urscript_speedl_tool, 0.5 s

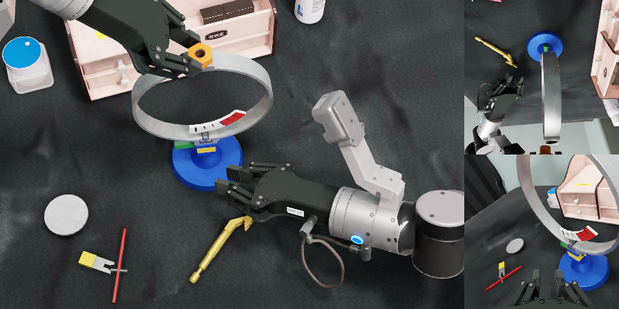R -3 771 354, -88 29 38, 47 37 80, 22. L -44 596 416, 66 75 5, -9 0 100, 26. Camera 860, 0 89 45, 100 0 0

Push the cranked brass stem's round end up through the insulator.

speedl(in_tool([-0.016, -0.008, 0.001, 0.29, -0.41, -0.51]), a=5) # right
rq_move(181) # right
speedl(in_tool([0.000, 0.000, 0.000, 0.00, 0.00, 0.00]), a=5) # left
rq_move(255) # left
